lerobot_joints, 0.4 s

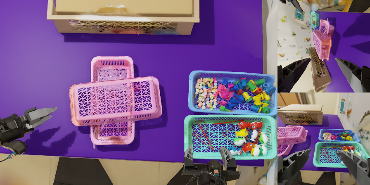R joints -149 -77 93 -131 10 16 0, 255 -209 142, 80 11 -59, 13 -99 -1, 79. L joints 117 -45 -89 -80 94 -45 38, 301 252 102, 53 -76 -37, -16 34 -93, 75. Camera 133 -36 1343, 21 3 -98, 15 -99 0
{"right_j1.pos": -148.8, "right_j2.pos": -77.3, "right_j3.pos": 92.9, "right_j4.pos": -130.8, "right_j5.pos": 9.5, "right_j6.pos": 16.4, "right_j7.pos": 0.0, "right_grip.pos": 100, "left_j1.pos": 117.3, "left_j2.pos": -45.0, "left_j3.pos": -89.1, "left_j4.pos": -80.5, "left_j5.pos": 93.6, "left_j6.pos": -44.9, "left_j7.pos": 37.6, "left_grip.pos": 95}

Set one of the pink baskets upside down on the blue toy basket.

{"right_j1.pos": -148.8, "right_j2.pos": -77.3, "right_j3.pos": 92.9, "right_j4.pos": -130.8, "right_j5.pos": 9.5, "right_j6.pos": 16.4, "right_j7.pos": 0.0, "right_grip.pos": 100, "left_j1.pos": 113.6, "left_j2.pos": -43.3, "left_j3.pos": -83.2, "left_j4.pos": -78.7, "left_j5.pos": 94.0, "left_j6.pos": -41.1, "left_j7.pos": 38.3, "left_grip.pos": 93}
